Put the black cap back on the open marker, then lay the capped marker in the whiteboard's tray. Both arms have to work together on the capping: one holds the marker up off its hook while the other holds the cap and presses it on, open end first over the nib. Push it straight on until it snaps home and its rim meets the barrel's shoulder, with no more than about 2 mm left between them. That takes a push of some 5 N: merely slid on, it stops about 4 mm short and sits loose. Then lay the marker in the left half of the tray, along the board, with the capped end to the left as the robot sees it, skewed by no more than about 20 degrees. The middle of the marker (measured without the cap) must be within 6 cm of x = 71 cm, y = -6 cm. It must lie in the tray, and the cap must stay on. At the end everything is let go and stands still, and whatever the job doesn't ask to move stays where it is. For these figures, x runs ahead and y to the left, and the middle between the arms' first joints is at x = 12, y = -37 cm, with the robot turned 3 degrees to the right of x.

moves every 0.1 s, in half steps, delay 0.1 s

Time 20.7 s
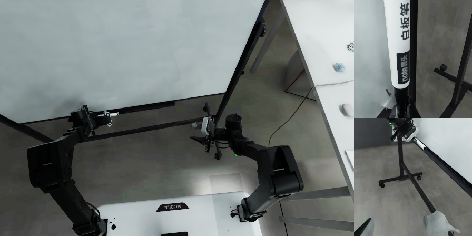C564 R509698325405525520521499598043 L380726359480573566511568428013

R508518501492504495500 L488530535
R508516501492504495500 L494518521
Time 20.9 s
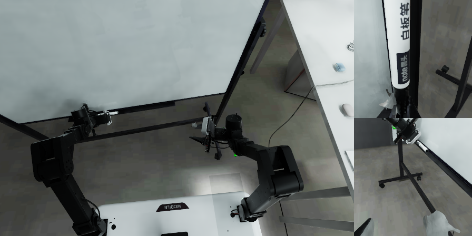C564 R509699325405525520521500598043 L378732363481572566511569428013

R508516503494506497500 L497510514
R508516503494506497500 L497510512
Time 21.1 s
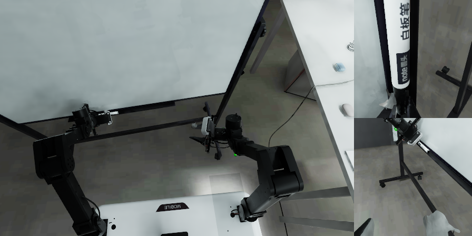C564 R509698325405525520521500598043 L378733364481572567510569429013

R510516503494506497500 L497508506
R510518501494506495500 L498506500
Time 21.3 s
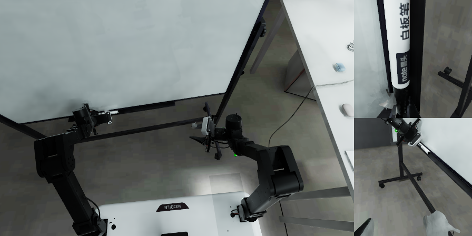C564 R509698325405525520521499598043 L378733365481571568510570430013

R508518501494504495500 L498506498
R508518501492504495500 L500506498
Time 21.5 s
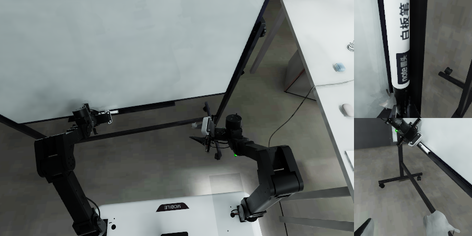C564 R509698325405525520521499598043 L378733366481571568510571430013

R508516501492506495500 L500506498
R510516501494506497500 L500506496
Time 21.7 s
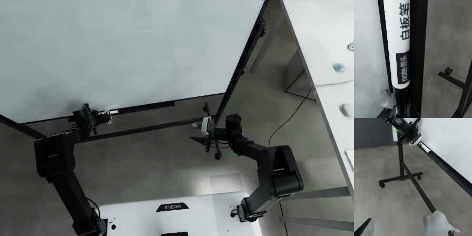C564 R509699325405525520521500598043 L378733366481571568510571430013

R510516503494506497500 L498506496
R508516503494506497500 L498506496
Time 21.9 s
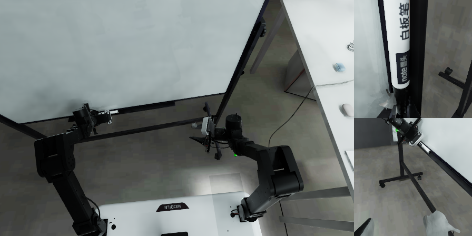C564 R509698325405525520521499598043 L378733366481571568510571430013

R508516503494504495500 L500506496
R508516503494504495500 L500506496
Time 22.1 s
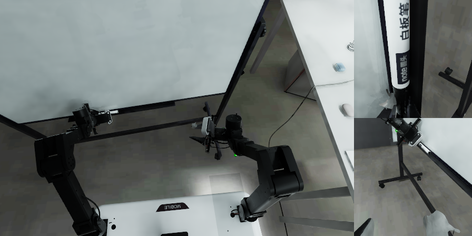C564 R509698325405525520521499598043 L378733366481571568510571430013

R510518501492506495500 L498506496
R510518501494506497500 L500506496
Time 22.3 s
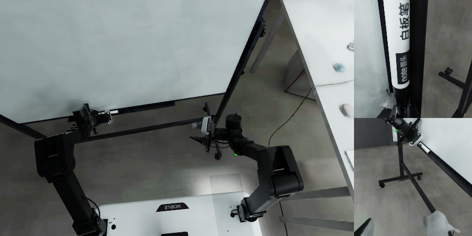C564 R509698325405525520521499598043 L378733366481571568510571430013

R508518501494506497500 L500506496
R508516503494506497500 L500506496
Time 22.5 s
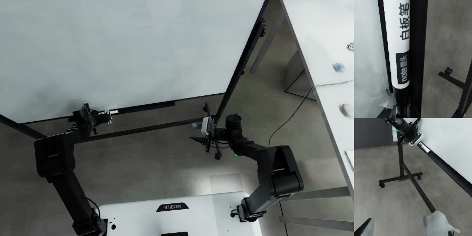C564 R509698325405524521521499598043 L378733366481571568510571430013

R508516501492506495500 L498506496
R510518501492504495500 L500506496
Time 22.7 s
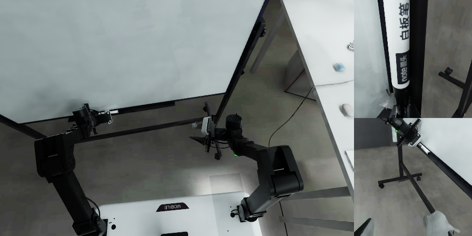C564 R509698325405524521521499598043 L378733366481571568510571430013

R510518501492506495500 L500506496
R508516503494506495500 L500506496
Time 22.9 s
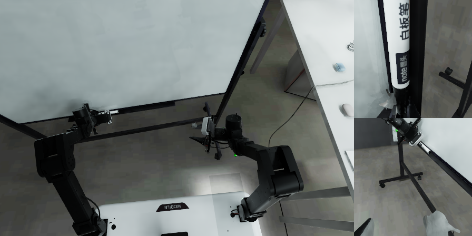C564 R509698325405525520521500598043 L378733366481570568510571430013

R508516503494506497500 L500506496
R510516503494506495500 L500506496
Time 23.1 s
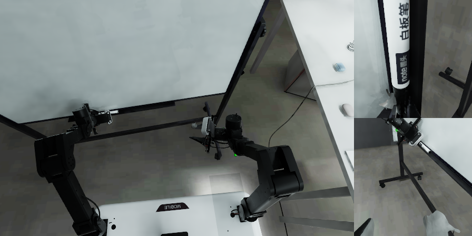C564 R509698325405525520521499598043 L378733366481570568510571430013

R510516503494506495500 L500504496
R510518501494506495500 L498504498
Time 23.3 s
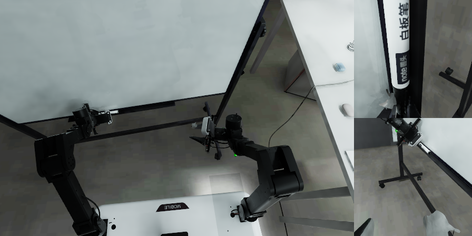C564 R509698324405525520521500598043 L378733366481570569510571430013

R508516503494506495500 L500504498
R508516503494506495500 L500504496
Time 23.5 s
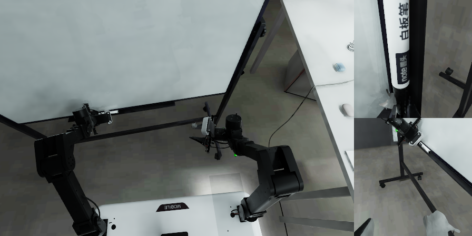C564 R509699324405525520521500598043 L378733366481570569510571430013

R510516503494506495500 L500504496498500500514
R510516503494506495500 L498504498
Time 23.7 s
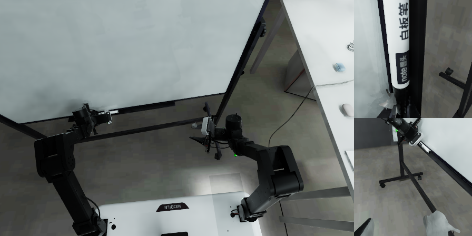C564 R509699324405525520521500598043 L378733366481570569510571430014

R510516503494506495500 L500502498498500500507
R508516503494506495500 L501506492
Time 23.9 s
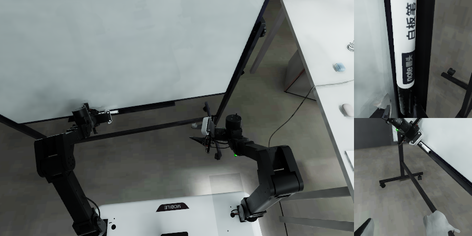C564 R509699324405525520521500598043 L378732367481569570509572431023

R508514503496506496500 L501504490
R508514503496504498500 L501500490
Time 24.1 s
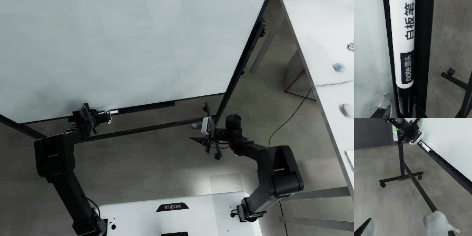C564 R509699324405525520521500598043 L378732366481569569509572431022

R508512503496504498500 L502488480496498500506
R508512503 L505478470496500500506
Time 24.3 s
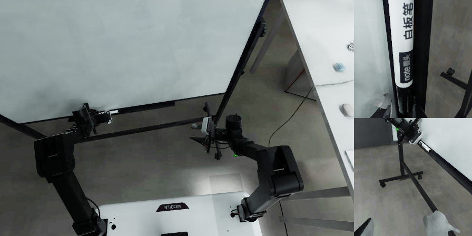C564 R509699324405525520521501598043 L378732366481570569509571430022

R506512503 L507456456498500500510
R506510503 L507438448500500500507
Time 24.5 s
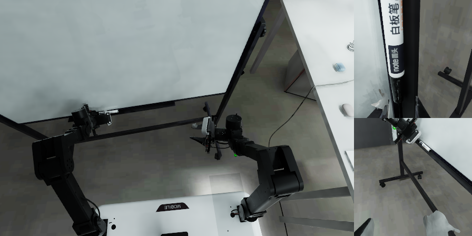C564 R509699325406525521521501598043 L379731360482572566510569428029

R506510503 L507416448504500500512
R506512503 L510412447506500501509
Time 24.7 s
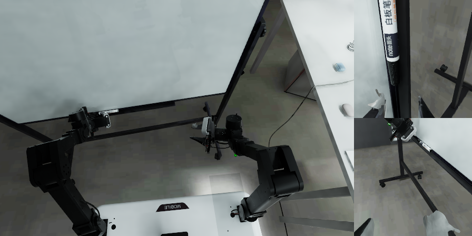C564 R509699325406525521521501598043 L379726356482572567510569428034

R506512503 L509432457504500500508
R506510503 L507450469
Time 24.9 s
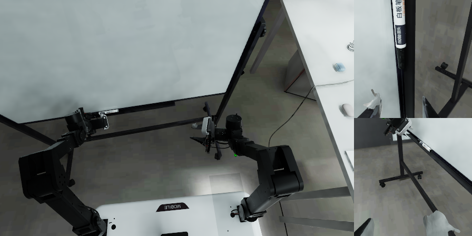C564 R509699325406525521521501598043 L380718351481572567510570429040

R506510503 L503472486
R506510503 L502484496
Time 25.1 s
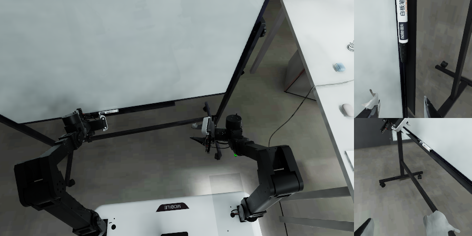C564 R509699325406525521521501598043 L381715348481572567510570429042

R506510503 L500488502
R506510503 L500488504
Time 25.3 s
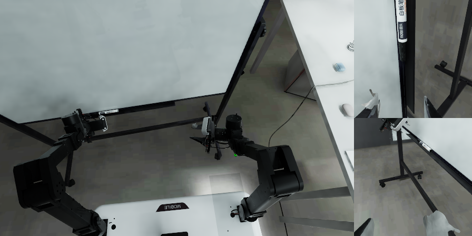C564 R509699325406525521521501598043 L381715348481572567510569428043

R506510503 L499486506
R504510500 L499486506
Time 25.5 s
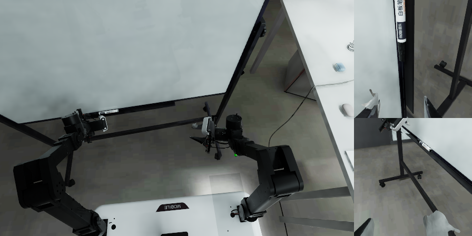C564 R510699325406526521522501598043 L381715348481572567510569428043

R504510500 L499486506
R504510502 L499486506
R504510502 L499486506
R504510500 L499486506
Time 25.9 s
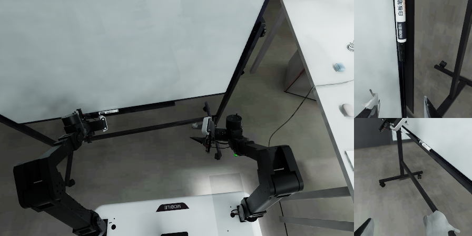C564 R510699325406526521522501598043 L381715348481572567510569429043

R504508500 L500490504
R504508502 L500494502
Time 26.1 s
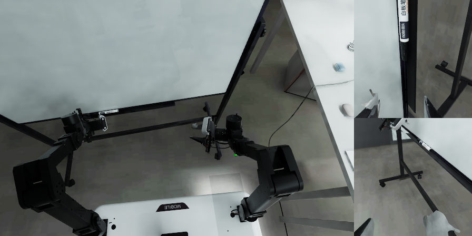C564 R510699325406526521522501598043 L381714348481571568510570429043

R504508502 L500496502
R504508500 L500496502
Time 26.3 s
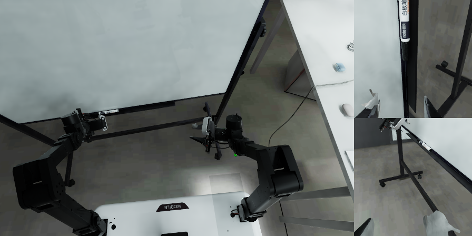C564 R510699325406526521522501598043 L381714348481571568510570429043

R504508500
R504508502 L500496502
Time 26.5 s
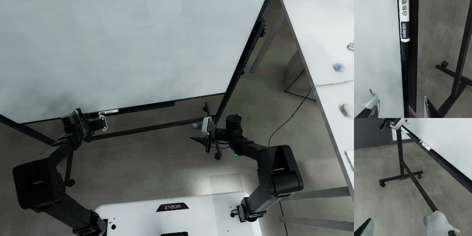C564 R510699325406526521522501598043 L381714348481571568510570429043

R504508502 L500496502
R504508502
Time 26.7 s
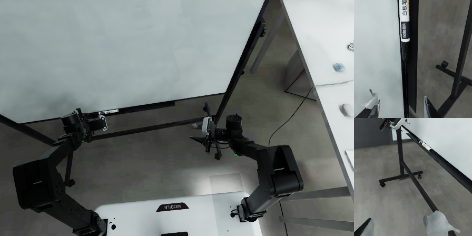C564 R510699325406526521522501598043 L381714348481571568510570429043

R504508500
R504508502
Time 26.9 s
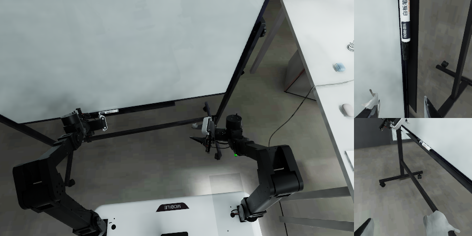C564 R510699325406526521522501598043 L381714348481571568510570429043

R504508502
R504508500
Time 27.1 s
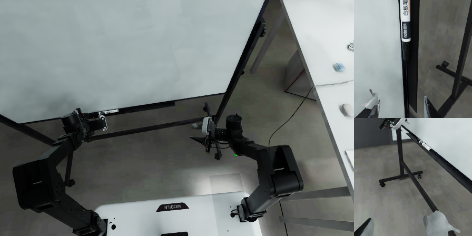C564 R510699325406526521522501598043 L381714348481571568510570429043

R502508500
R502508500
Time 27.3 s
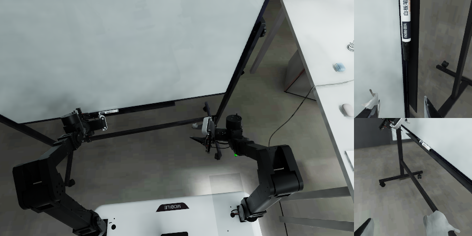C564 R510700325406526521522501598043 L381714348481571568510570429043

R504508502
R504506502
R502506500
R502506500
R502506502
R504506502
R504506502
done
